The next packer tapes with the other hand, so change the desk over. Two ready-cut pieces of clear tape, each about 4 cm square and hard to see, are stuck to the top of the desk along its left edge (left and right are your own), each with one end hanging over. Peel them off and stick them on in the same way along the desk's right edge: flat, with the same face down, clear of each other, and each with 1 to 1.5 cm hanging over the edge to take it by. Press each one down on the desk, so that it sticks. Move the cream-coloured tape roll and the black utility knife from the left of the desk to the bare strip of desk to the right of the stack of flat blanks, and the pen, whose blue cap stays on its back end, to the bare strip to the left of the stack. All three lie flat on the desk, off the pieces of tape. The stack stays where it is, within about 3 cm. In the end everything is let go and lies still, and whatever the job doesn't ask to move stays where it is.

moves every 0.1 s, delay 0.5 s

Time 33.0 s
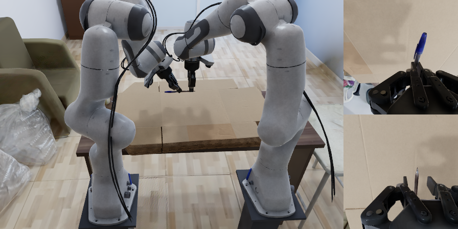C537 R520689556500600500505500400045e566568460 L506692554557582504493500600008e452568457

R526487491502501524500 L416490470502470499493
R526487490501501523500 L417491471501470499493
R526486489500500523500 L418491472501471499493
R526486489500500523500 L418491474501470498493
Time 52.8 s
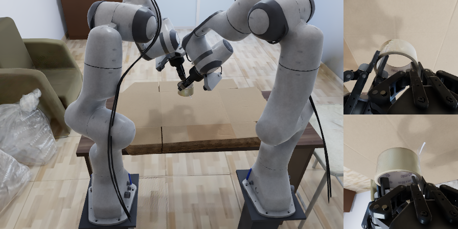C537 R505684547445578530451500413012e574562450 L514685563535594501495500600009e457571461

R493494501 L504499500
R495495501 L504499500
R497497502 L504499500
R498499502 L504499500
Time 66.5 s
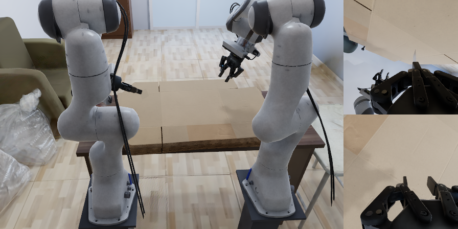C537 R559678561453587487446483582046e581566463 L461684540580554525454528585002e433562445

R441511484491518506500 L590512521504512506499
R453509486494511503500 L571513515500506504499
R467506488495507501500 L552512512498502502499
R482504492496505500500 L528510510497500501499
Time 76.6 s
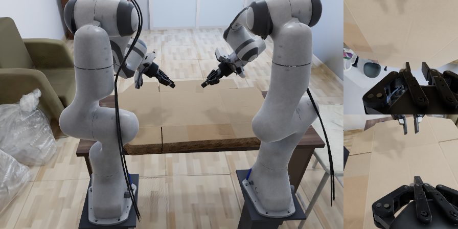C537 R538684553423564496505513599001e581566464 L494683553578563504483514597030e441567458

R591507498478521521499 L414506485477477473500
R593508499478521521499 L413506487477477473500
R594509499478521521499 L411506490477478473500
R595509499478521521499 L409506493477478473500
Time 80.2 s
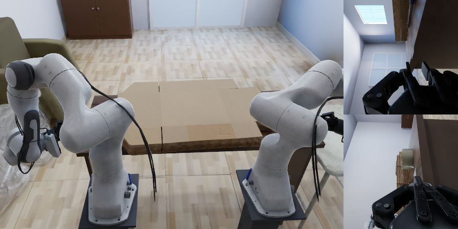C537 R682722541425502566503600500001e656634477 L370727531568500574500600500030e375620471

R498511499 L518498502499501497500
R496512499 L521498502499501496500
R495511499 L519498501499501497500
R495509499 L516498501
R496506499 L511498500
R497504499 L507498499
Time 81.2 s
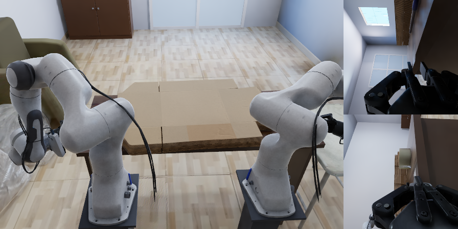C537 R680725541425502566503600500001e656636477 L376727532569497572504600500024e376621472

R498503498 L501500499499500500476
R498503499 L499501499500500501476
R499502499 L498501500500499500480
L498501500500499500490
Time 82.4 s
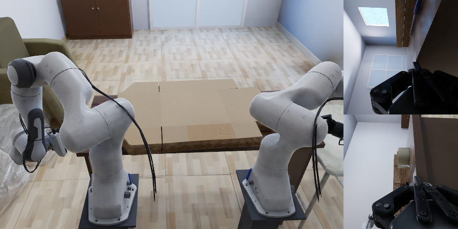C537 R680726541425502566503600500001e656636477 L378726531569498572505600499001e377619473

hold
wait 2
R499500499500500500521
R500500500500500500521
R500500500500500500519
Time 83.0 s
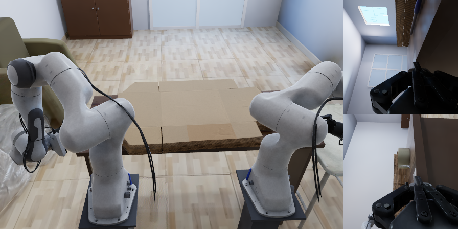C537 R680726541425502566503600500001e656636477 L377726531569497573505600499001e377619473

R500500500500500500509
hold
hold
hold
hold
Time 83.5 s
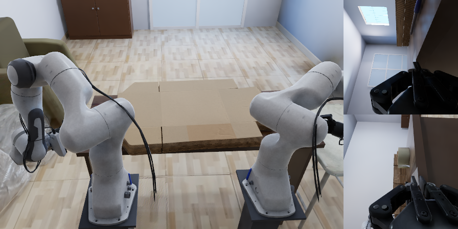C537 R680726541425502566503600500018e656636477 L377726532569497573505600499001e377619473

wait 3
L501498500
L501496500
R507500500 L502493500
R514501500 L502490500
R523501501 L503486500
R531501500 L505481500
R531495501 L507475500
R528489502 L508469499501499499499
R518483502496497493500 L508454499500499511499
R509480503492492483500 L508441499500499523499
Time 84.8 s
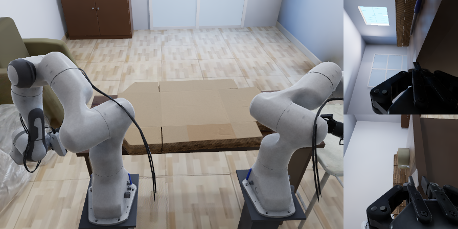C537 R681726541425503566504600501023e656637476 L378726532569498572505600499001e377619473

R502479502488488474500 L508430498499498533499
R498476504487487467500 L511422498498498539499
R492476504487487464490 L519422496499500539499
R487478502488488464490 L527426492500502539499
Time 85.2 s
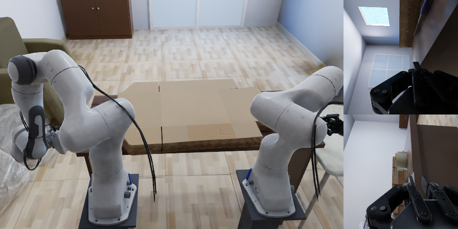C537 R689726540425505566507600500023e658640474 L379722532569497572504600500001e379613473

R480483499488489465493 L543441492504508534499
R474488497489490466500 L555454493507513531499
R470493495490491466500 L571471496511520526499
R466495494491491466500 L580484499513525523499
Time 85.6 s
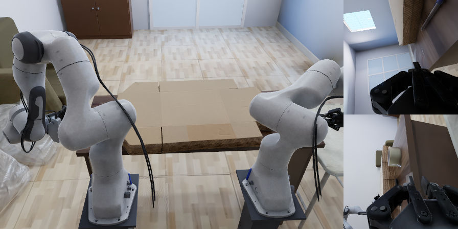C537 R692723541422531554532594492021e653631478 L378706535566518573474597500001e392592469

R464495492491490467500 L586492503514529522499
R463495491490490467500 L586496506515531521499
R463495490490490467500 L585497507515532521499
R464495489491490467500 L583496508516533521499
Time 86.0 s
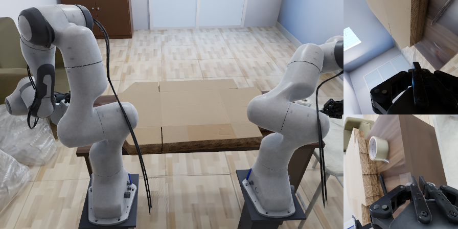C537 R690720544434566535567573488013e637613490 L389689537562536570444582508001e411570456

R466497488491490469500 L582495508516533521499
R468499487491491471500 L581495509516532521499
R476505485492494481500 L579495510516532522499
R483511484494498489500 L578494512517532522499
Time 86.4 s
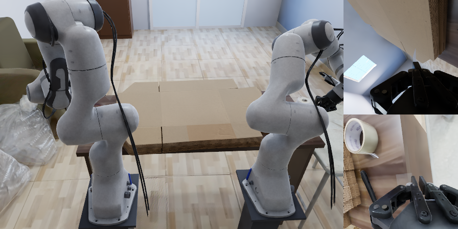C537 R684720546461590519591541492013e613600496 L415686540573539557436567537001e420565451

R493509483496501496500 L576494514517533521499
R501505484498503499500 L576494516517533521499
R502502487499504500500 L575495518518532521499
R501501490500504500500 L575496519518532521499
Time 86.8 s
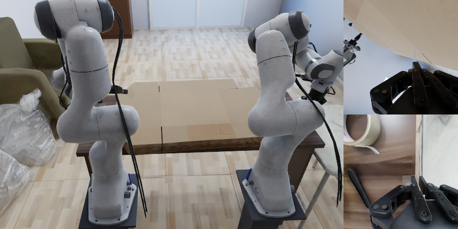C537 R676720547493600506600507503013e591593496 L443686543581545538443547567001e427564451

R499501491500504501500 L576498520517530519499
R499501491500504501500 L576500521515528518499
R498500492500503501500 L578503520511520513499
R498499495 L580505519507512509499
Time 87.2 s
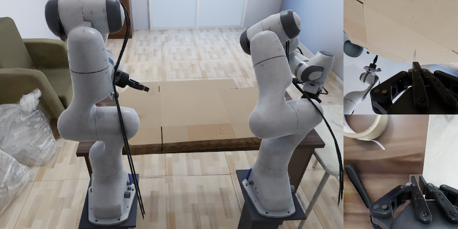C537 R673722545500600502600500507013e585593496 L469684546581555519462525589001e434564451

R497498499 L562507517503505505499
R497497501 L543506515501502504499
R497497502 L519504516
R497498501 L505502516
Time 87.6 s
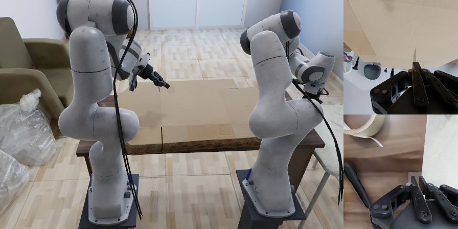C537 R673723544500600501600500505013e585593496 L495682549575566506488505599001e441564452

R498499501 L498500514
L497500512
L497499511
L498500509
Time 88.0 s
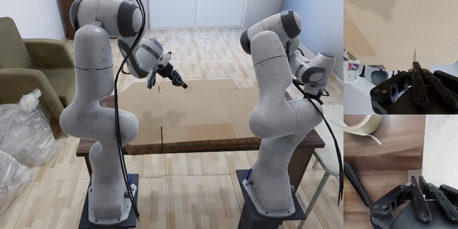C537 R673723543500600501600500504013e585593496 L515683550572570502497501600001e447566456

R500502500 L498500506
L500501503
hold
hold
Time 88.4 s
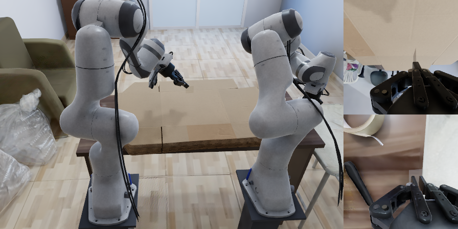C537 R673722543500600502600500504013e585592495 L516683552571570502496501600001e447567458

hold
hold
hold
hold
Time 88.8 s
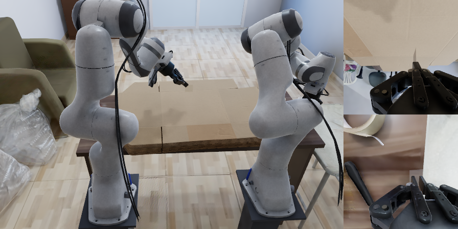C537 R673722543499600502600500504013e585592495 L515683554571571503495501600001e447568459

R501504501
R501508502499499499500
R501509502
R501509501498499499500
R503509501
R504509500497499499500
R505510501497499499500
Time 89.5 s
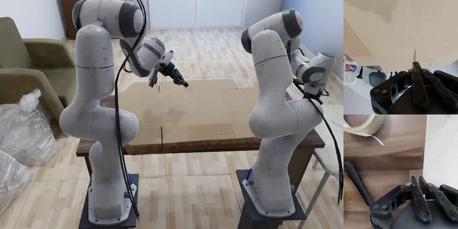C537 R673723543499600502600500504013e585592495 L516684554570571503495501600001e447568459

R506510502497499499500
R506510502497499499500
R505510502497499499500
R505509502
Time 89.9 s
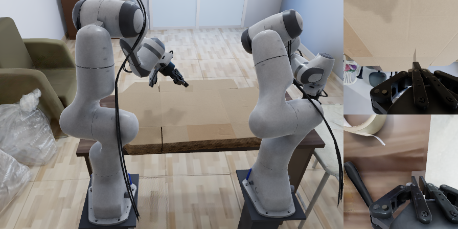C537 R672725543499600501600501504013e586592496 L516684554570571503495501600001e447568459

R505510502
R505510502
R505510502
R505506502
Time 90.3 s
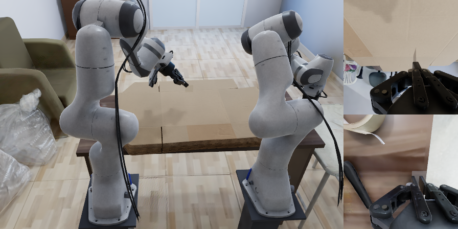C537 R672726543499600500600501505013e586593496 L516684554570571503495501600001e447568459

R505503502499500499500
R505500502500501499500
R505497502
R505491502501502499500
R505486502503503500500
R504457502502502500500
R502429501
R486416502503498502533
R466415501505495506533
R435436501507487511529
R413456500508481515520
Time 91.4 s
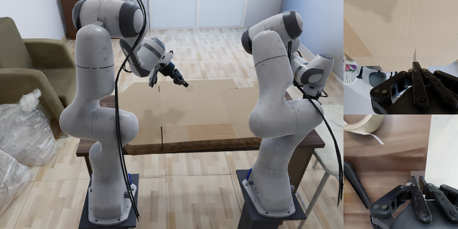C537 R673725543500600500600500505013e586592495 L516684554570571503495501600001e447568459

R396474500509475517511
R389482499511470518500
R389485500512468518500
R391485501514468517500
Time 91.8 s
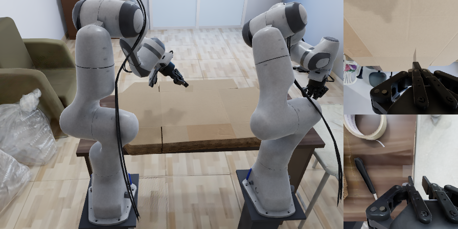C537 R674703545503600503600497509030e583582486 L516684554570571503495501600001e447568459

R392484501514468518500
R393484501515468518500
R394483502515468518500
R395484503514468518500
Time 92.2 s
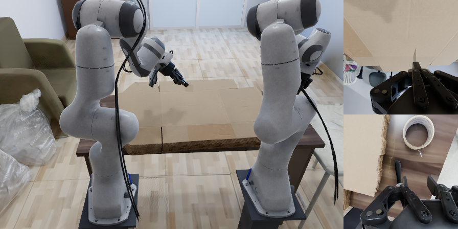C537 R647694548489599509594507532046e583568468 L516683554570571503495501600001e447568459

R396485503513468517500
R397487504513469516500
R398489503512469515500
R399490503511468514500
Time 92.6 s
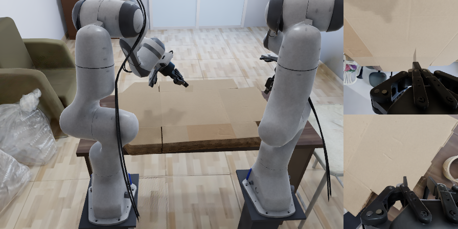C537 R616690550472595514577514562046e592561452 L516683554570571503495501600001e447568459

R401490504510468514500
R404491508510468513500
R406494511510469511500
R407497513510470510500
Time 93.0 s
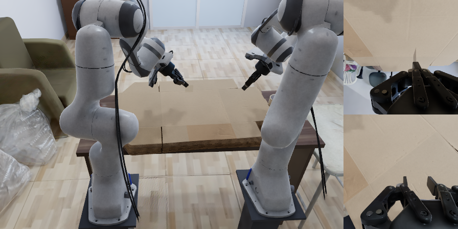C537 R584685552453587515551513585046e597560446 L516683554570571503495501600001e447568459

R415508510507477506500
R424517508504485504500
R446519506502491502500
R464516505500495501500
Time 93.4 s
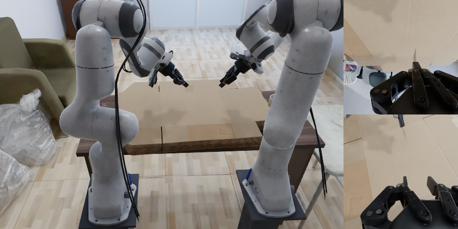C537 R553679552436576507520508598046e589561450 L516683554570571503495501600001e447568459

R480511505
R487506506
R491504505
R493503504
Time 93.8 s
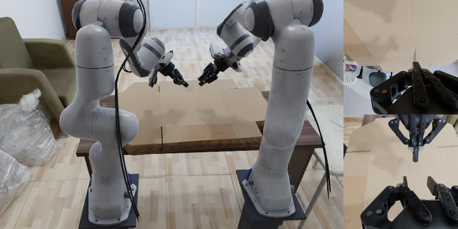C537 R527679553430572498498501600046e576564455 L516683554570571503495501600001e447568459

R494504503
R494504502
R494505502
R494505502
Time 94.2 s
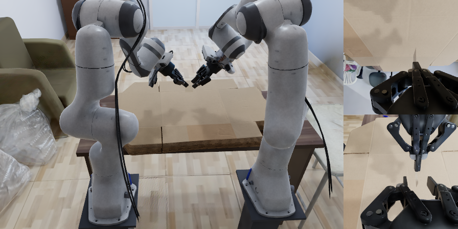C537 R521682553431572497495500600046e571565457 L516683554570571503495501600001e447568459

R496505502
R498504502
R500502502
hold
hold
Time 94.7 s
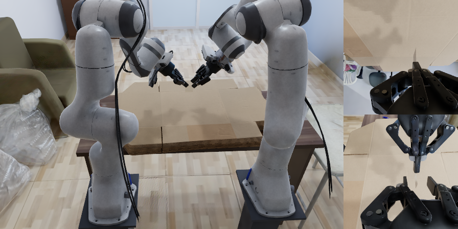C537 R521681553430572497496500600046e570566458 L516683554570571503495501600001e447568459

R500498499
R500498499
hold
hold
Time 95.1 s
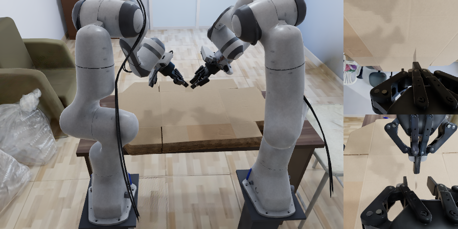C537 R520683554430571496495501600046e568567459 L516683554570571503495501600001e447568459

hold
hold
hold
hold
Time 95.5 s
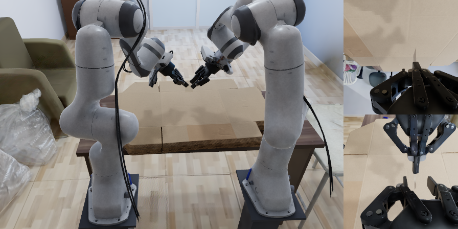C537 R520683554430571496494501600046e567567459 L516683554570571503495501600001e447568459

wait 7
R501501498
R501501498
hold
hold
hold
hold
hold
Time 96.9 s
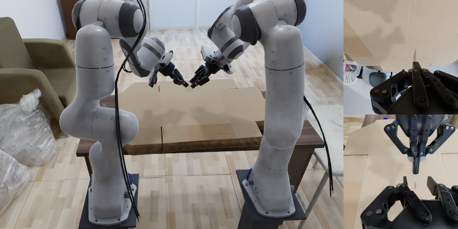C537 R520682554430571496495501600046e568567459 L516683554570571503495501600001e447568459

R500501501501500500460
R500501501501500500460
R500501501501500500460
R500501501501500500469
R500501501501500500478
R500501501501500500488
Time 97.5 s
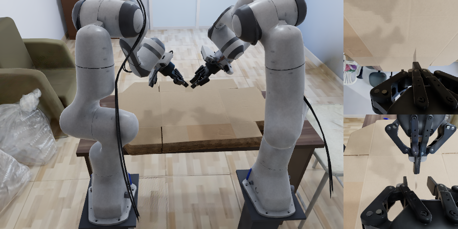C537 R520682554430571496495501600044e568567459 L516683554570571503495501600001e447568459

hold
hold
hold
hold
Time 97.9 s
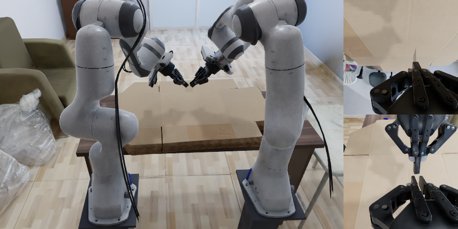C537 R520683554430571496495501600007e568567459 L516683554570571503495501600001e447568459

hold
hold
hold
hold
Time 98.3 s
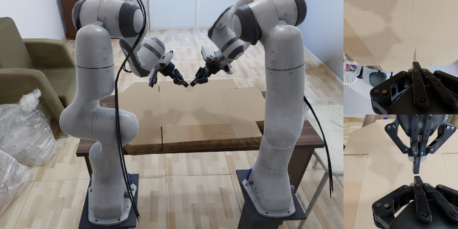C537 R520683554430571496494500600001e568567459 L516683554570571503496501600001e447568459

L500500500500500500529
L500500500500500500529
L500500500500500500526
L500500500500500500517
L500500500500500500508
hold
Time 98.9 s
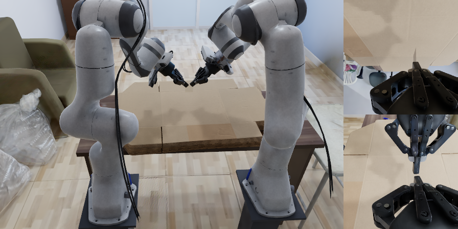C537 R520683554429571496494500600001e568567459 L515683554570571503496501600002e447568459

hold
hold
hold
hold
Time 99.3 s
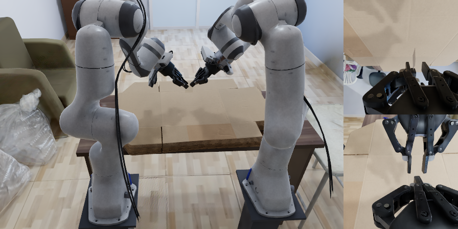C537 R520683554430571496494500600001e568567459 L515683554570571503495501600030e447567459

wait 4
R506499501 L491491500
R512499501 L482482499
R538501495494506505500 L465475496500500500540
R562503488488511511500 L451472490499501500540
R582504479482515516500 L441472484499501500540
R590502475480518520500 L437473481498501500540
R590500475480519521500 L438475479498501500536
R586501476480519521500 L440475479499501500527
R583505478480519521500 L441476479499501500519
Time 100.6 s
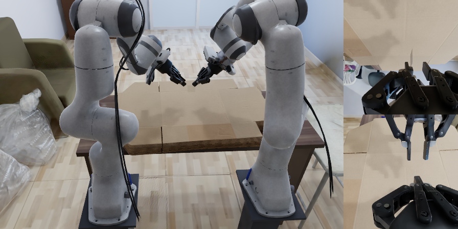C537 R525684555429570498498502600001e570567460 L510679556570571504495499600038e445566456

R583508480479519520500 L441476479499501500509
R584511481478518519500 L441476480
R586512482477518519500 L442476480
R587512485476518519500 L460484484
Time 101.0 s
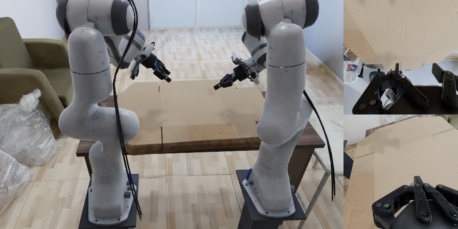C537 R553684549417556500515521597001e578567465 L492671554570571505494499600074e440563449

R587512487476517519500 L479491487
R587512487475517520500 L494498490
R587512487475516521500 L501502492498503500500
R588512487476516521500 L501503493498503500500
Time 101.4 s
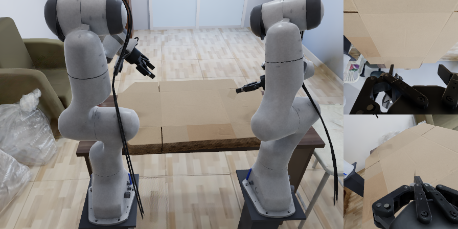C537 R579685542409539510528542586001e587572474 L473664550571571505494499600088e436560442

R588512486476516522500 L501503493498502501500
R589512486476516522500 L500502495
R589511486476516522500 L500501497
R589510485477515523500
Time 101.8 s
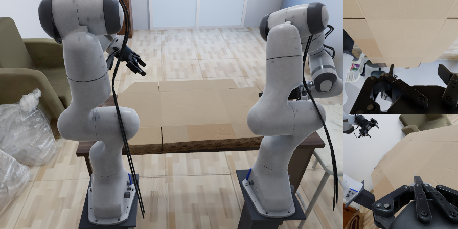C537 R607687536406525524535564569001e600582485 L465660548571570506493499600088e435560438

R589510485478515523500
R589510484478515523500
R589511484478514524500
R580517485480512522500
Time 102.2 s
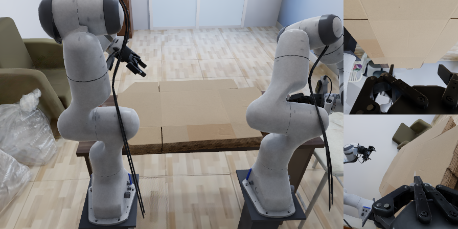C537 R634689532409514540533582546001e619593489 L466661547571571504495500600088e435560438

R570523486482510520500
R547539490487506516500
R529552494490502513500
R510568499494499510500
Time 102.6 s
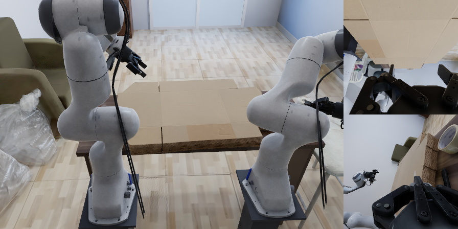C537 R662691527418507557523595522001e637604484 L466661546570571503496500600088e435560438

R499580502495497507500
R494570502496496505500
R493554501497496503500
R496532500498496502500
